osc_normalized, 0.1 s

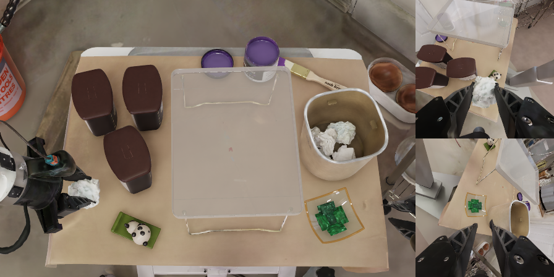R 319 -298 149, 41 45 -80, 81 22 54, 23. L 358 213 191, 13 -49 -86, -97 -25 0, 38. Camera 84 19 1054, 39 -1 -92, -3 -100 0

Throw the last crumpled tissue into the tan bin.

[-0.011, -0.006, -0.025, -0.013, -0.029, 0.063, 0.49, 0.014, -0.017, 0.101, -0.022, -0.019, 0.015, 0.37]
